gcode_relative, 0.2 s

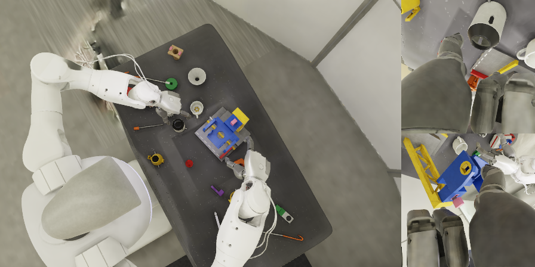R 543 -73 314, -11 47 -88, -97 -24 -1, 83, tips -59 -50 198, -58 -147 197, -23 -77 97, -4 -81 91, 15 -88 82. L 419 195 105, -5 -26 -96, 97 -24 1, 75, tips -54 56 200, -53 145 199, -21 75 100, -1 76 94, 18 83 84. Camera 385 -87 1322, 8 14 -99, 87 -50 0

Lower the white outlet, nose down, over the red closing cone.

T1 G91 G1 X0.0 Y0.0 Z0.0 A0.0 B0.0 C0.0 S84.8
T2 G91 G1 X-1.1 Y0.3 Z-1.4 A0.0 B-0.2 C0.0 S78.1
